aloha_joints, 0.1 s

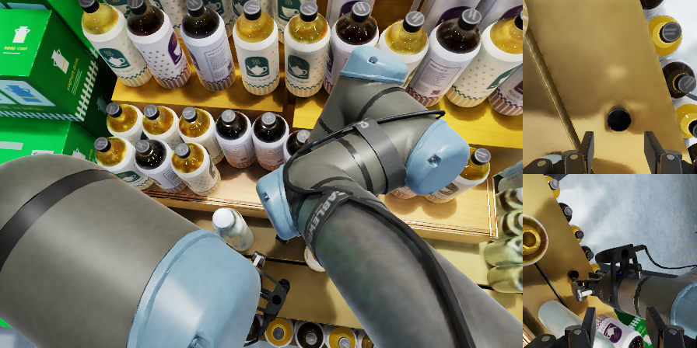R joints -56 -112 -109 -70 124 145, 374 -36 353, -59 28 -76, -67 36 65, 49. L joints -113 -142 -140 13 92 87, 278 49 74, 1 0 -100, -94 34 -1, 49. Camera 272 -45 966, 31 11 -95, 14 -99 -7
[-1.974, -2.481, -2.447, 0.232, 1.599, 1.511, 0.56, -0.981, -1.954, -1.911, -1.227, 2.161, 2.531, 0.56]

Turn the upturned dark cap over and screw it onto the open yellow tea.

[-1.979, -2.582, -2.409, 0.293, 1.599, 1.506, 0.57, -1.015, -1.968, -1.909, -1.265, 2.195, 2.492, 0.57]
